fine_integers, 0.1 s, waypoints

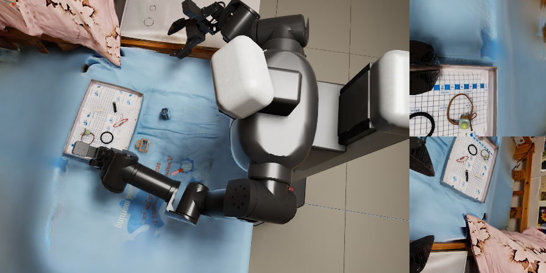R 382 -336 277, 79 22 -58, 27 -96 0, 92. L 637 126 90, 64 -3 -76, -6 -100 -1, 3. Camera 137 279 1263, 4 -26 -96, -99 -16 0
38158,-33606,27720,-26630,-3678,-13769,9240,63746,12556,8992,29339,-922,10747,308

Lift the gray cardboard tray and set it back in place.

38158,-33606,27720,-26630,-3678,-13769,9240,63675,12545,9048,29289,-1095,10763,0
